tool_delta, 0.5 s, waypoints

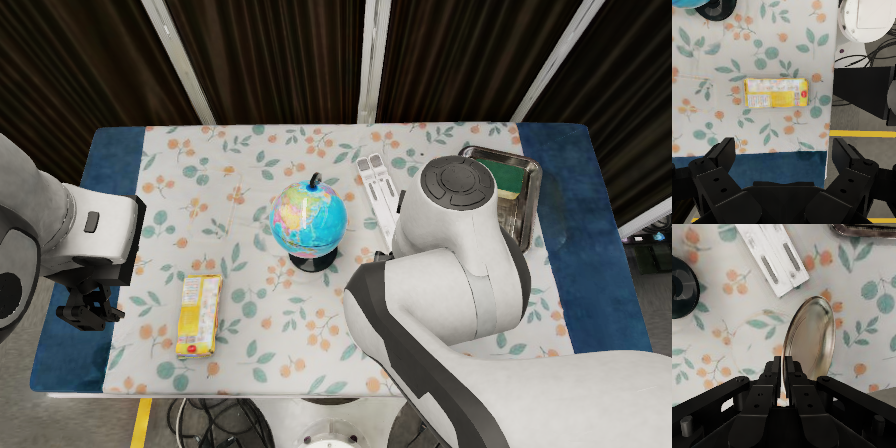R 110 681 204, 0 100 0, 97 0 -24, 4. L -289 542 165, 0 100 0, -1 0 -100, 85. Camera 845, -1 91 41, 100 1 0

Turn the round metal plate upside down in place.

R496511502547499500496
